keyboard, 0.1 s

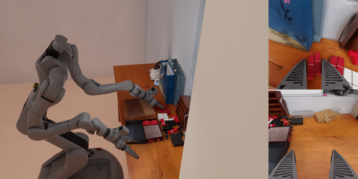R 16 1240 1141, 74 67 7, 10 0 -100, 119. L 221 1300 1670, 63 69 35, 48 1 -88, 50. Base. Camera 1328, 0 56 83, 100 0 0

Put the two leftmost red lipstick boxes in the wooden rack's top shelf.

R> x1 L> a3 f1 s1
